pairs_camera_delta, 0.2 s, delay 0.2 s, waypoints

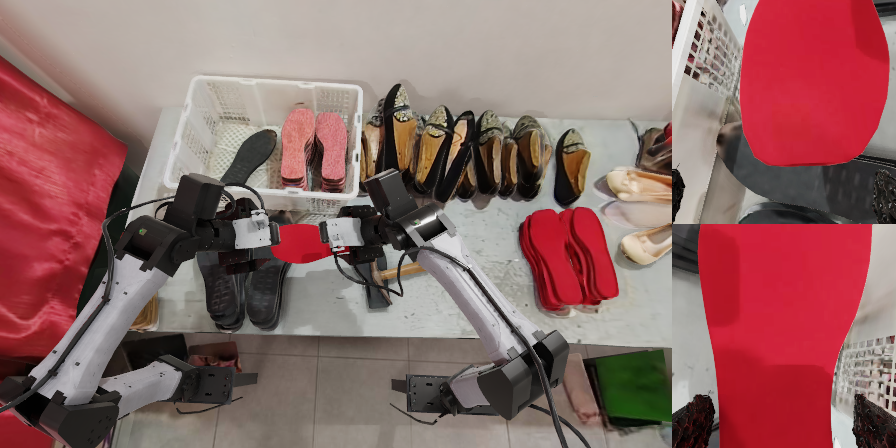R 10 31 760, -61 16 78, -14 -99 10, 71. L -152 27 729, 52 5 85, 14 98 -15, 93. Camera 916, 1 -38 -92

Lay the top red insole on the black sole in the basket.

R: position x=-4 y=-7 z=+16 rotation rx=+0.7 ry=+1.4 rz=+0.4 grip=-6 | L: position x=+1 y=+8 z=-5 rotation rx=+1.1 ry=+1.3 rz=+0.6 grip=+1
